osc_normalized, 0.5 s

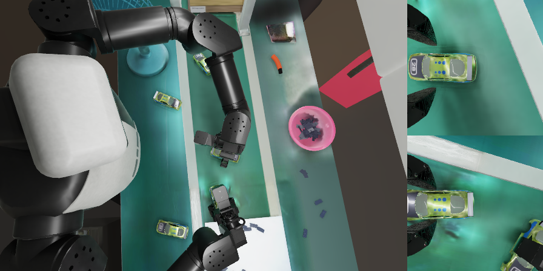R 349 -193 22, -8 24 -97, 96 29 -1, 51. L 391 10 25, 4 -1 -100, 33 94 0, 70. Camera 284 -103 948, 1 21 -98, 100 -5 0

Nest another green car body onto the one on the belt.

[0.080, 0.237, 0.192, 0.000, 0.002, 0.300, 0.79, -0.289, 0.298, 0.173, 0.017, 0.041, -0.028, -0.59]
